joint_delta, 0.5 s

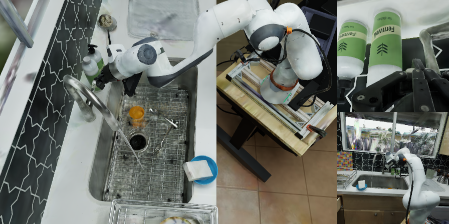R joints -34 35 2 -80 -41 151 57, 711 -493 394, 35 -60 -72, 86 50 1, 0. Camera 925 188 1346, -31 -34 -89, -74 67 0

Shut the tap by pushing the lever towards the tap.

R526536498563501471506500
